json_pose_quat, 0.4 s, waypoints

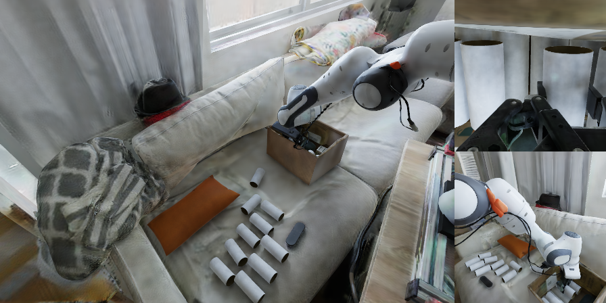R 565 -322 239, -7 2 -100, 97 -23 -8, 43. Camera 275 543 1071, 47 -54 -70, -79 -61 -6
{"arm": {"position": [0.565, -0.322, 0.239], "rotation": [0.032, -0.783, -0.620, 0.023], "gripper": 0.043}}

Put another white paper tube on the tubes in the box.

{"arm": {"position": [0.563, -0.323, 0.238], "rotation": [0.033, -0.783, -0.621, 0.026], "gripper": 0.004}}
